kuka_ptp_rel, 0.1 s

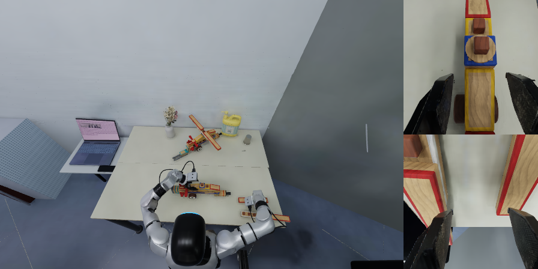R joints -87 -85 120 15 7 11 51, 232 -410 50, -3 -40 -92, 100 -2 -2, 51. L joints -75 45 -47 4 -34 44 -64, 311 2 152, -2 -71 -70, -100 2 1, 51. Camera -57 -44 1066, 65 2 -76, 3 -100 -1

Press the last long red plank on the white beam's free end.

R: PTP_REL {A1 0.26, A2 1.05, A3 -0.10, A4 1.14, A5 0.11, A6 -0.02, A7 0.03}
R: GRIP(51.6)
L: GRIP(51.2)
